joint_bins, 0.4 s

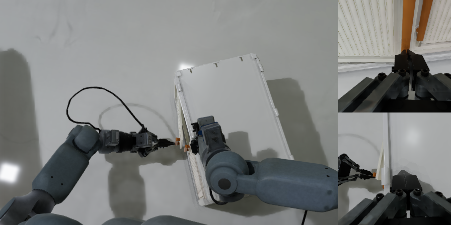R joints 1 54 -74 124 109 -16 68, 359 9 283, 44 24 -86, 48 -88 0, 0. L joints 65 -61 -6 -62 -8 -27 54, 338 84 85, 25 -88 -39, -96 -28 0, 2. Camera 109 40 1463, 23 6 -97, 24 -97 0

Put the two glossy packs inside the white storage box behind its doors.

129 128 128 127 129 126 127 0 127 126 129 128 129 129 126 8
